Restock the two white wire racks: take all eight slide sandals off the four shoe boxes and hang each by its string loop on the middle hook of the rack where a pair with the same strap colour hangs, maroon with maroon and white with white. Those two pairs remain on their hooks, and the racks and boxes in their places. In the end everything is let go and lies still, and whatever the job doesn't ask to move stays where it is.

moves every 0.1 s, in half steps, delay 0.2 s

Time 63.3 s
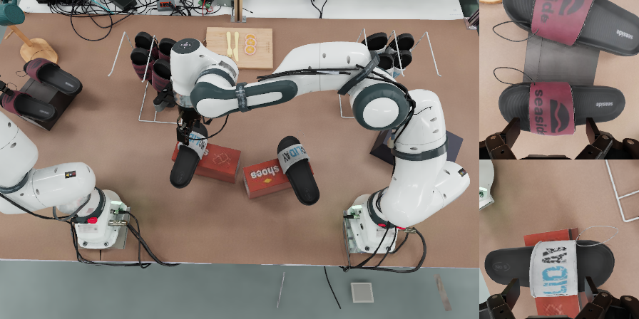C571 R460726347491596473533529590085e583645341 L274737394527596491593471476089e343623333

R488504504500506503500 L498510510
R487522498 L504526508
R489540492 L511542505
R491556489 L513552502
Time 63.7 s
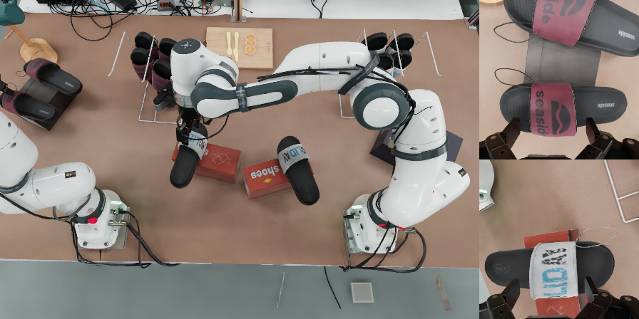C571 R459726348490596473534529589085e583645342 L274738394526596492593472476089e343623333

R489562488 L514558500
R490548493500500500460 L510544502504498498460
R491532499503500500460 L504528505504498498460
R490516503503500500460 L497516508502498497460
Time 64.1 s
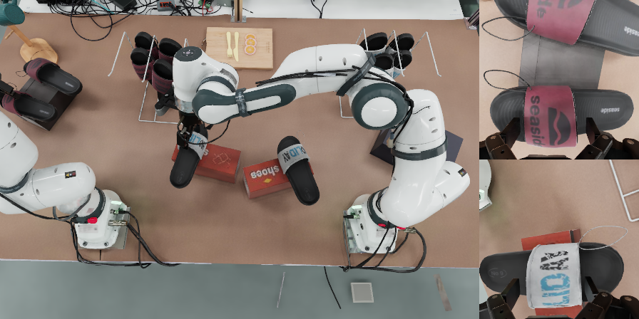C571 R459732346489595472535530589085e583646342 L276744394526596492593473476089e344623334

R491508506504500501460 L496510509502500497460
R491508506504500501460 L496508509502500497460
R491508506504500501460 L497510508502500497460
R491508506504500501460 L497510508502500497460
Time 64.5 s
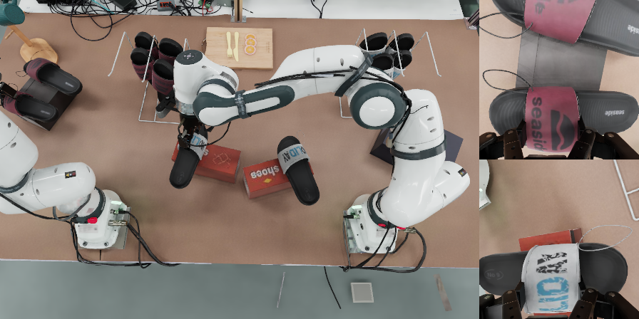C571 R459734345489595471535531588064e582647343 L276745394526596492593473476064e344623334

R491508506 L497510508501500498460
R492508504 L495510507
R494506505 L497508505
R494506505 L497508505
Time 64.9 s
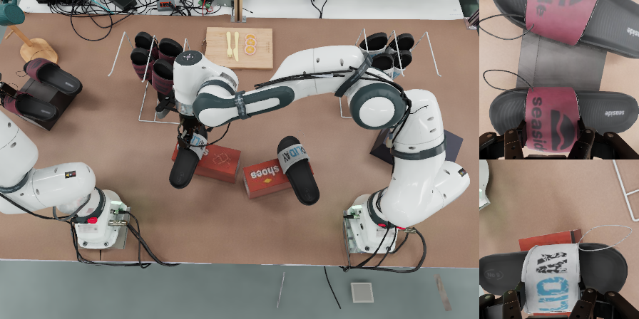C571 R458734345489595472535530589064e582647343 L276745394526596493593473477063e344623334

R494506505 L497508505
R497474505 L495476504
R500444503 L495446504
R512400501 L495400504
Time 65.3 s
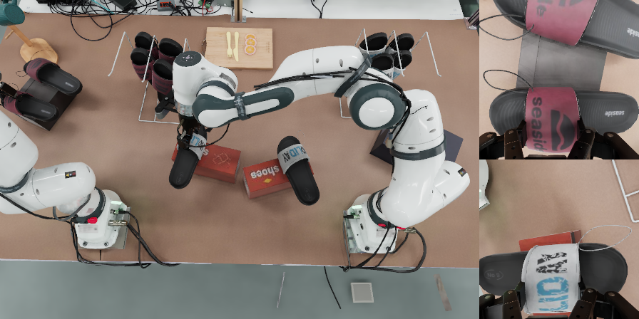C571 R458734345489596473535529589064e582647342 L276745394527596494593473477063e344624334

R525360496 L497360500
R531374490 L497374493
R534404487 L500404486
R533444484495498494490 L502444480
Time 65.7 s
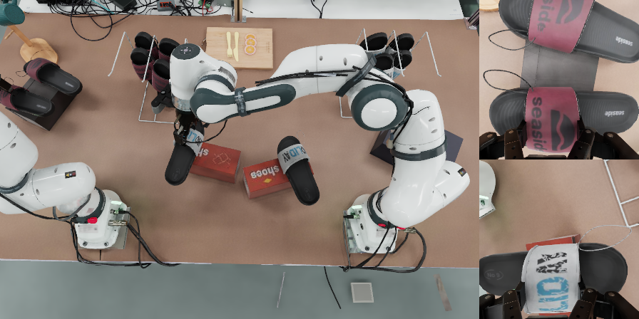C571 R456725347487596475535528589064e582645341 L276737397528596494593472475063e344623333

R529472484492498494490 L503470478493498503490
R522484489492498497490 L503480478492498504490
R515490493 L502482480492498504490
R510492497 L503480482493498503490
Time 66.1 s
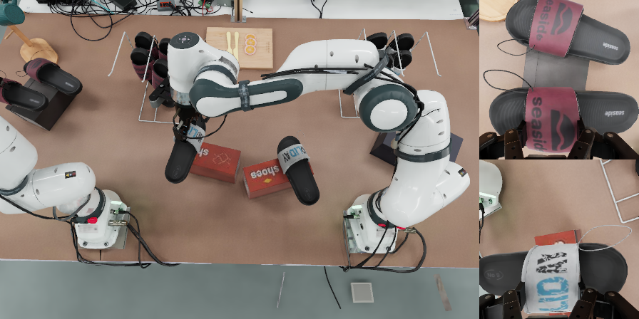C571 R459717346489596475536528589064e584641339 L276730397528596496592472474063e345621330

R507496497 L504482488
R505496496 L503484492
R502498497 L501490496
hold
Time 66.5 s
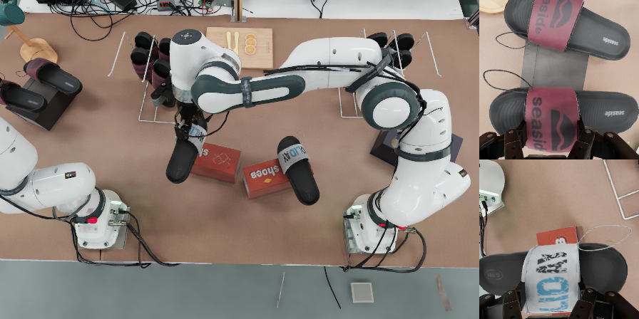C571 R460716345489595472536530589064e585641340 L276728395527596492593472476063e345620329

hold
L503506500
R498502503 L503506500
R498502503 L502506501
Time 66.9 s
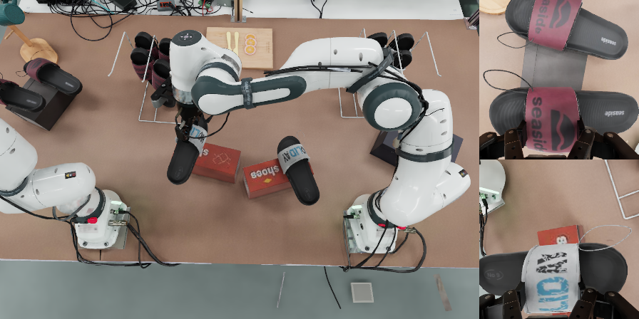C571 R461716344490596473535529589064e586640339 L276726395527596493593472476063e345620328

R496502502
R496502502 L498502503
R496500499 L498502503
R496500499 L498502503
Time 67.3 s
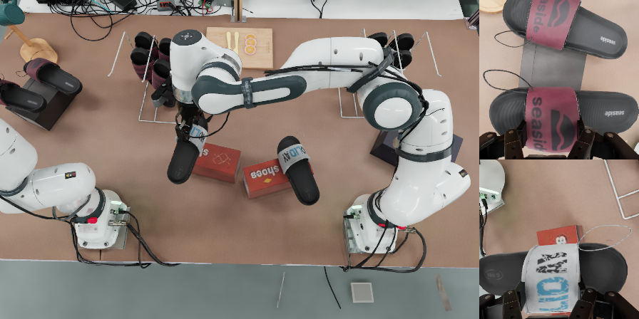C571 R461716345489596473535529589064e586640339 L276727394527596492593472476063e345619328

R496502499 L498502503
R496500499 L498502503
R496500499 L498502503
R496500499 L498502503
R496500499
R496500499
R497502500
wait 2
R525490523513502495490 L530484514512500494490
R554478545525504488490 L559466524522498486490
R597458578544506482490 L605440542538496478490
R635442603559508475490 L638414551551496470490
R665430616568512470490 L660396551559496465490
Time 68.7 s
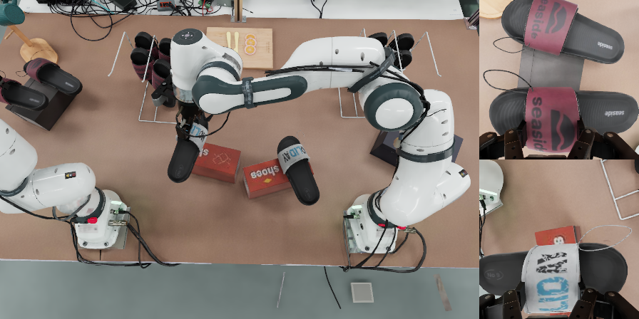C571 R462715347490597476535526590064e587638338 L279726397529596496593471476063e346618326

R682428621572514468490 L670388547561498465490
R686428619572514468490 L672390541562498468490
R687430617571514469490 L672392541560496471490
R686430614571514469490 L658404533554496475490
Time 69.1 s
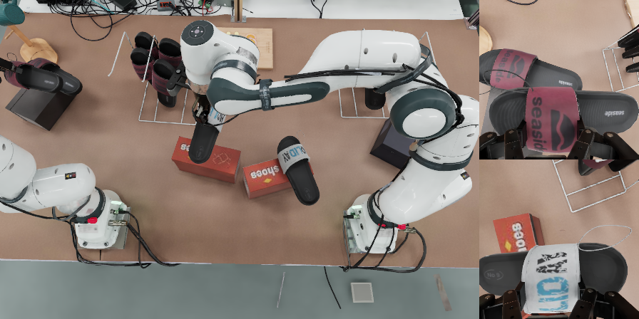C571 R480705362500600503539497592064e596626330 L300713407544587520588463471063e351612313

R685426613570514471490 L642412527549496479490
R682422609568512472490 L629418522544496482490
R679416604566510476490 L620422521542496483490
R678412601563510476490 L618422520540496484490
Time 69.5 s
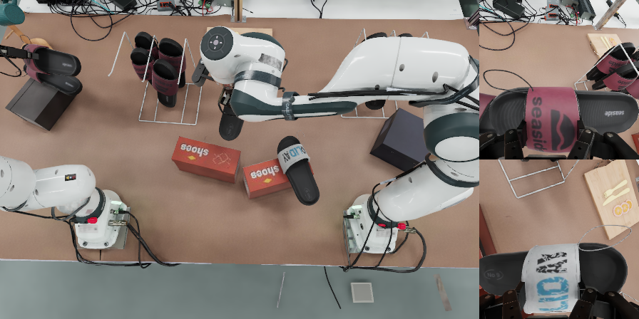C571 R504696378514594532541465584064e606615315 L323701413553574541584460463063e356609296

R679408597562508478490 L618422520539496486490
R681406591561506477490 L619422515538496488490
R680402585558504477490 L620422511540496489490
R681402576554502475490 L620424507539494490490
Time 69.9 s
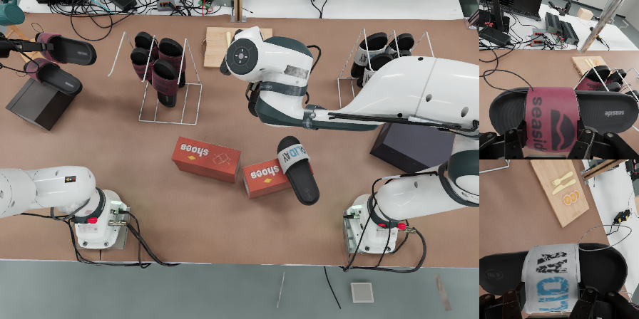C571 R524687390524582552541443571064e613610300 L338693416558563552582460459063e359608285

R682400572552500475490 L619426501537494492490
R681400562549500476490e544516375 L621430495535494495490
R682402558545500478490e541520382 L621432492533494494490
R681404549542498478490 L620434487532494496490
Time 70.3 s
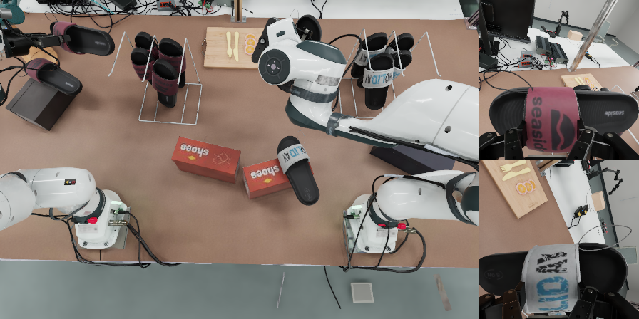C571 R552675404534563570536423552064e619609281 L359684419559550563581463454063e361610273

R679408541539498479490 L618436483533494499490e506530419
R681410532537498479490 L618438475530494502490e505532420
R681414525534498480490 L617440470529494504490
R682420516531498480490 L614442463528494505490
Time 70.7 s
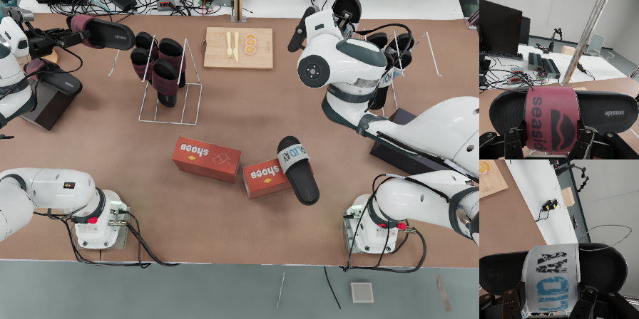C571 R579664413539547579531412537064e625612268 L378677419558541570581468452063e362613263

R683424512528498481490 L612442459527494507490
R685432501525498481490 L609446452526494508490
R683440494524498483490 L610448448525492510490
R682448484520498485490 L605456437525492513490
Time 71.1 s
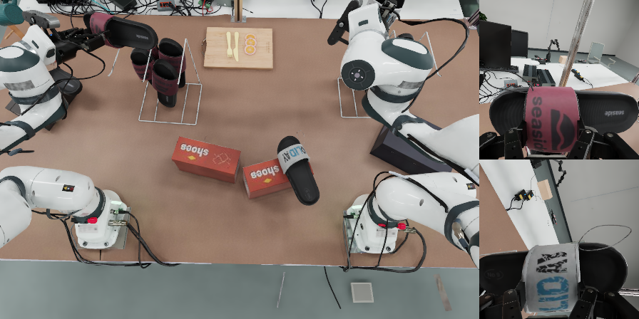C571 R603656418542535584525407526064e627616257 L394673415555535576583474451063e362617256

R681456476518498485490 L601462429523492516490
R681466466514496488490 L594470422523492519490
R679472458511496491490 L589474416522490521490
R676484448509496494490 L581482410523490523490
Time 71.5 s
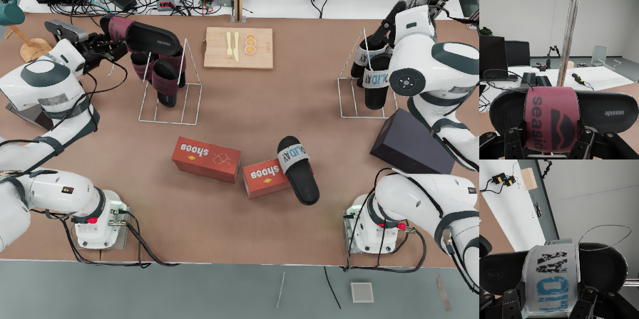C571 R635649418544525587519403518064e627621248 L414669406549532581587486453063e365621247

R672492440506496495490 L573486407524488525490
R664506430504494498490 L561500406525486527490
R657518423503492500490 L551510406525484530490
R646538412499490504490 L537526413526484533490
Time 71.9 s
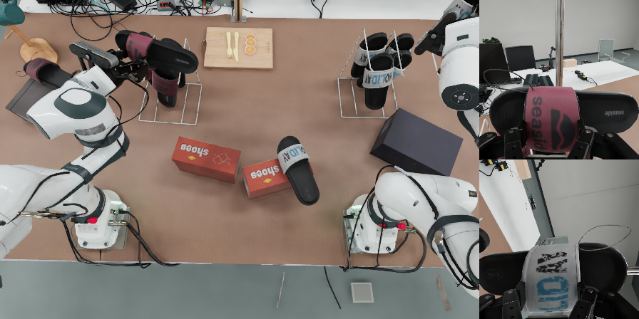C571 R663649411542522588517403516064e630624244 L428672391541532585590500457063e371629238

R633552405499486509490 L528538419526484536490
R600576404496480517490 L515552430525482535490
R575594404495474521490 L507562439523480536490
R527616416494470530490 L492572455525480537490
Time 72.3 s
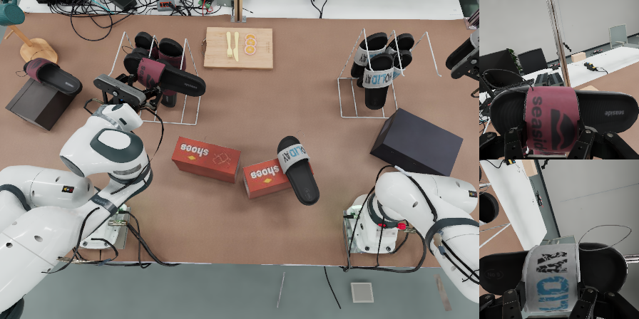C571 R685659398535528589524405520064e637628238 L434680376528531591591522464063e376640227

R488630430493466534490 L484582471524480539490
R442636454491464540490 L471586492522480538490e591596476
R409644473487462542490 L461588507522478538490e601596485
R384646487482464543490 L455588519521478539490
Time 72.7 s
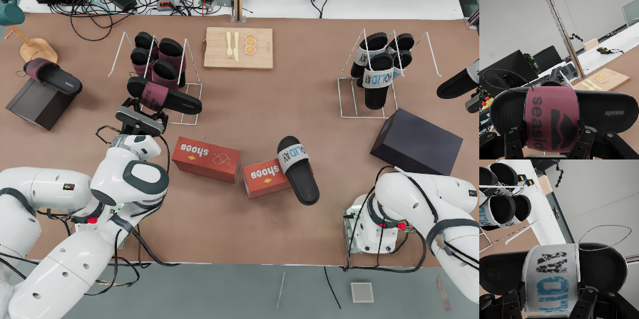C571 R691675384518534592537411526063e643633234 L432694368515528595587542473063e382651222

R374646492479464544490 L452586527521480539490
R366644491476464542490 L456576535518480537490
R363642486472466539490 L456570538519482533490e603610517
R366634481470468535490 L463560542518484527490
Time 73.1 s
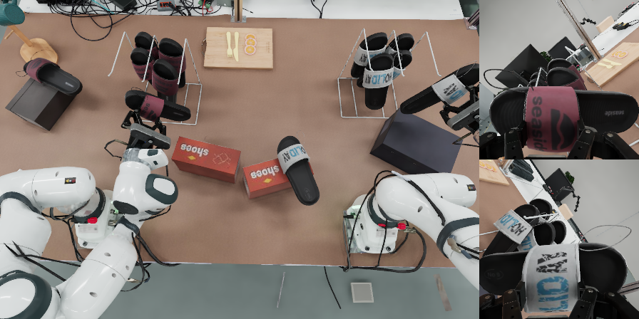C571 R675695381492539592554424537063e655636235 L424710367500523597577562486063e395662220

R372626476471470531490 L469552544515488523490
R391608482474474526490e588510562 L482536546513492519490
R409592490478478521490e587520561 L491522547512494514490
R444564510483486510490 L503512548510498507490
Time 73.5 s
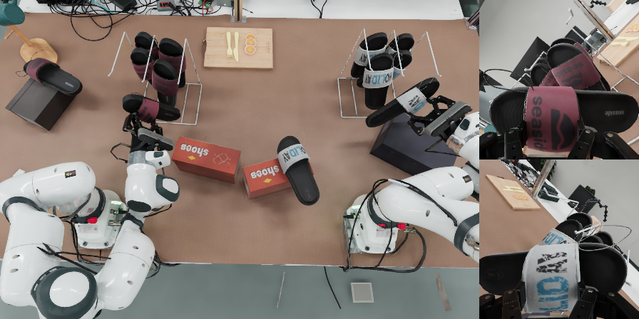C571 R652715379466545583563445555063e671637244 L415723372487517598566575496063e408675223

R474542526489492502490 L508506547508500503490
R497524525495496497490 L512502538e527538517
R512512521 L513500526e519524511
R517506514 L510504517
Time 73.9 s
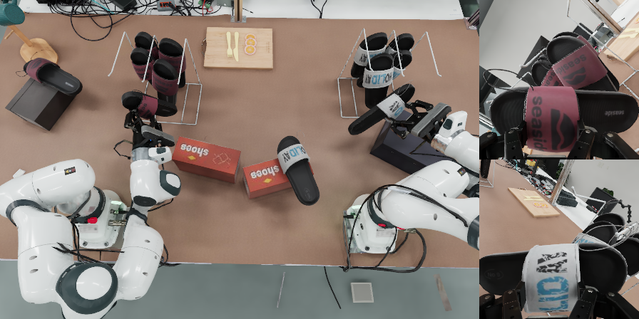C571 R641724380455548575562456565063e681639252 L414725377483513598562578500063e414682226

R516506509 L506506512
R514506508 L506504509
R513506506 L507502510
R510504507 L506502509
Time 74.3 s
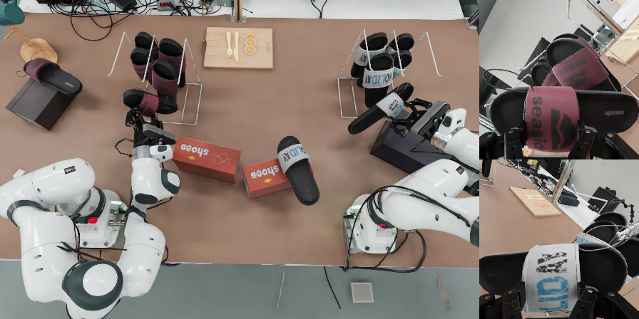C571 R641724381454548575561456566063e683640254 L414725378483512598562578501063e416684227

R507502505 L504502508
R502498504 L503502507
R500496503 L503500507
R499496502 L502500504
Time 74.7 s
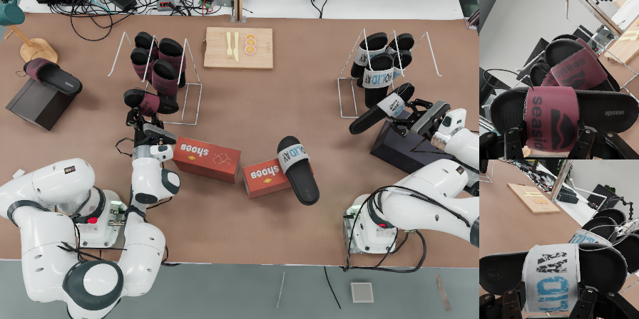C571 R643725381456549575561455565063e683640253 L415725379484512598562578501063e416684227

hold
hold
hold
hold
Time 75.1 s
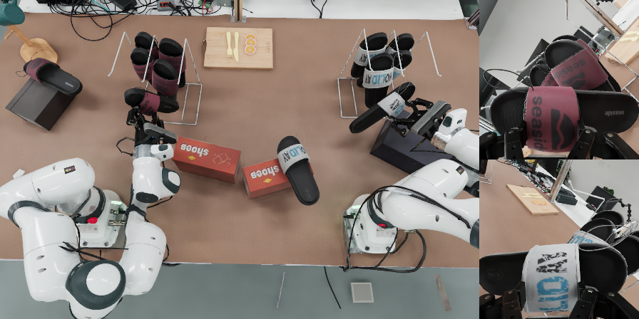C571 R643725382456548576561454565063e684641253 L415725380484511598562578501063e417686227

hold
R502502511502500494490 L499498504494502501490
R504502525507502490490 L500498510490506503490
R505502535509502487490 L497496518487510505490
R504496542512502486490 L491490520487512508490
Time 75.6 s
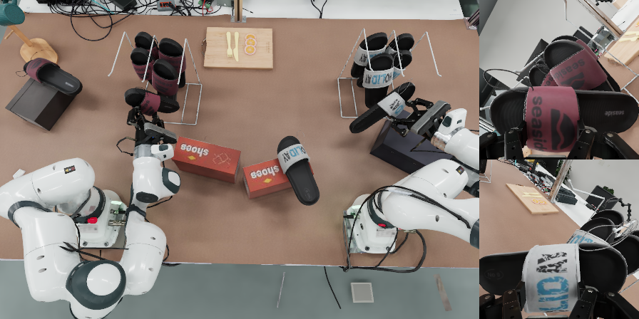C571 R643725382456548576561454564063e684642253 L415725380485511598562578501063e417686227

R501490533511500491490 L486484512491510506490
R499488522509500494490 L490480503497508505490
R500490510508498496490 L496480495499506504490
R502494504505498496490 L502482494500506503490
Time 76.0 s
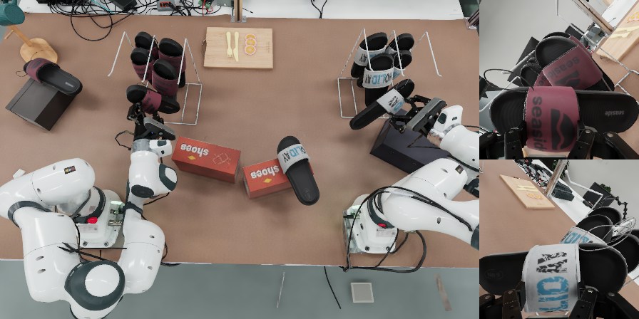C571 R644726386461549578560450562063e687646252 L415727383488518598561579493063e416686227

R502496501503498495490 L501486496
R502498501503498495490 L498486496
R504500515506500492490 L494486508495508507490
R508500527508504489490 L492488519489514509490
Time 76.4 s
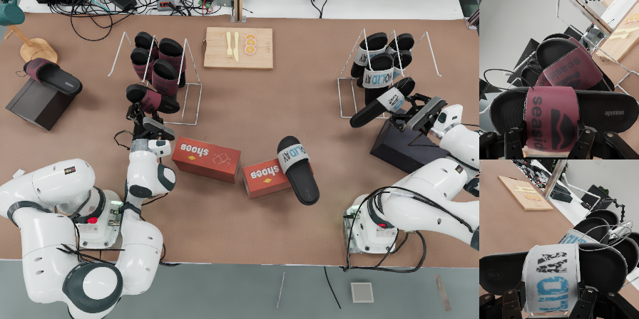C571 R644725388461548579560448561063e688648251 L415726383489518598560579493063e415687226

R508500540510506485490 L491492530484518513490
R504496547513504485490 L486492537484520516490
R502500556516504484490 L486492541484522516490
R505504559517504483490 L489492544486522517490
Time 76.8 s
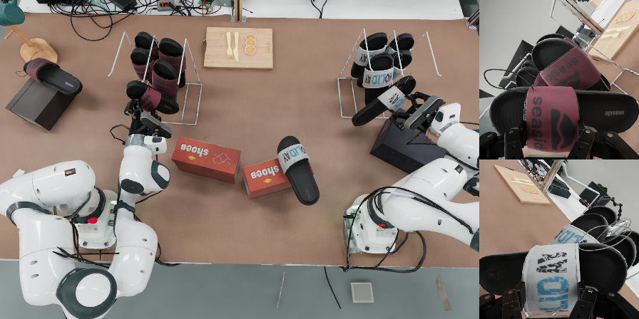C571 R646727391466548581557442559063e690652250 L415726386495524597557580483063e411689223

R504502547515504489490 L493490534491516513490e498552503
R503502544514502490490e535596495 L494490533494514513490e514534512
R504502540513502492490 L495498531493512510490
R503502537511502491490 L493508527490512507490
